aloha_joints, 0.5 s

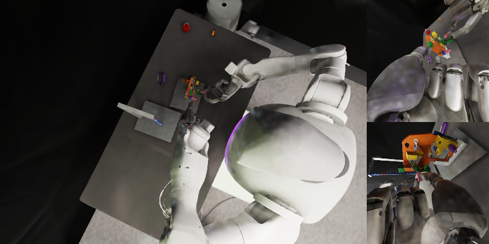R joints -14 -56 76 116 127 -41 -18, 357 -138 169, 91 38 -18, 22 -80 -56, 11, tips -47 -78 195, -45 -94 194, -29 -70 100, -9 -76 95, 8 -85 85. L joints 123 -32 -42 117 66 -37 -9, 383 -48 230, 15 -94 -32, -6 31 -95, 22, tips -45 81 193, -43 110 192, -23 78 97, -4 79 90, 17 85 83. Camera 347 107 1089, 4 -9 -100, -90 -44 0
[2.147, -0.552, -0.727, 2.049, 1.151, -0.643, -0.165, 0.23, -0.045, 0.081, 0.193, -0.043, 0.110, 0.192, -0.023, 0.078, 0.097, -0.004, 0.079, 0.090, 0.017, 0.085, 0.083, -0.252, -0.977, 1.322, 2.026, 2.213, -0.711, -0.314, 0.11, -0.047, -0.078, 0.195, -0.045, -0.094, 0.194, -0.029, -0.070, 0.100, -0.009, -0.076, 0.095, 0.008, -0.085, 0.085]

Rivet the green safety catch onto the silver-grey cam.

[2.147, -0.552, -0.727, 2.049, 1.151, -0.643, -0.165, 0.25, -0.044, 0.082, 0.193, -0.042, 0.109, 0.192, -0.023, 0.078, 0.097, -0.004, 0.079, 0.090, 0.017, 0.085, 0.083, -0.219, -0.980, 1.298, 2.014, 2.222, -0.706, -0.310, 0.00, -0.047, -0.078, 0.195, -0.045, -0.094, 0.194, -0.029, -0.070, 0.100, -0.009, -0.076, 0.095, 0.008, -0.085, 0.085]
